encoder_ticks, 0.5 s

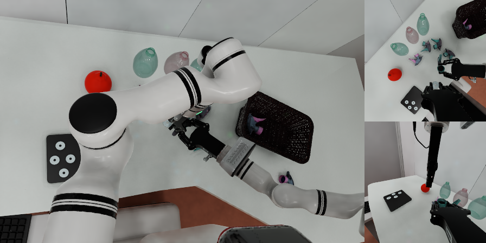R joints 14 81 18 105 114 28 102, 334 -68 151, 67 60 -43, 70 -71 11, 31. L joints -90 -107 -64 -58 -68 100 162, 330 -4 214, 0 0 -100, -74 -67 0, 25. Camera 158 207 861, 24 -35 -91, -10 -94 34
2211,2970,2254,3244,3350,2362,3205,31,1021,833,1316,1390,1270,3183,3889,25

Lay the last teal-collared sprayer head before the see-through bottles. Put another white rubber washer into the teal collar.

2143,3110,2280,3112,3047,2353,3472,0,974,808,1312,1467,1269,3165,3912,22
